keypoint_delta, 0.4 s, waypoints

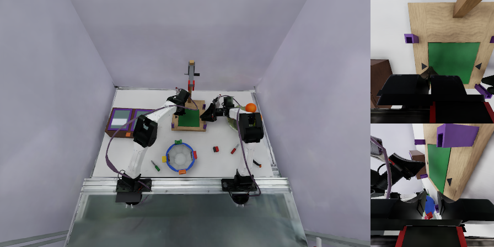R 138 896 566, -90 38 20, 38 92 -2, 34. L -25 910 605, 2 85 52, 100 -1 -3, 0. Camera 973, 1 87 50, 100 -2 0

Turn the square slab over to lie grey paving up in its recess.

R500500500502504500498496500 L504519497500500502500500502
